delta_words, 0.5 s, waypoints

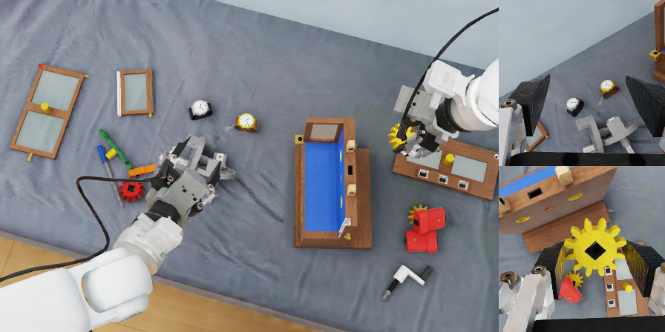R 258 1175 446, -32 94 11, 38 2 93, 48. L -78 1175 420, 37 39 84, 74 41 -52, 66. Camera 1417, 0 95 32, 100 0 0

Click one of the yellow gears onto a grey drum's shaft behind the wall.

R left 137 up 38 away 33 tipaway 5 cw 2 tipleft 16 close 43 L right 32 down 12 near 4 tipaway 22 cw 10 tipleft 3 close 1
